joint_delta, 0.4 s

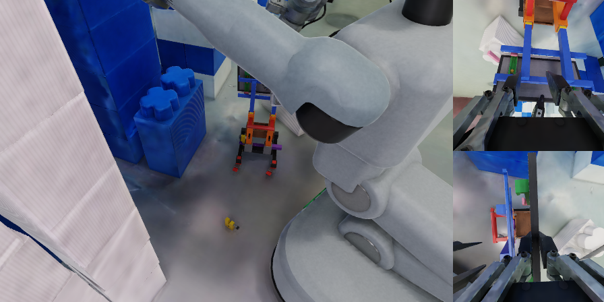R joints 76 58 -120 121 134 -31 22, 434 -147 431, 30 7 -95, 62 -77 14, 11. L joints -52 -72 102 -132 51 11 42, 353 -96 411, 45 -50 -74, 70 71 -5, 37. Camera -143 566 1000, 50 -44 -75, -66 -75 0

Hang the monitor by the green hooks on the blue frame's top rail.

R523539466500509531467489 L514483525503572512494501
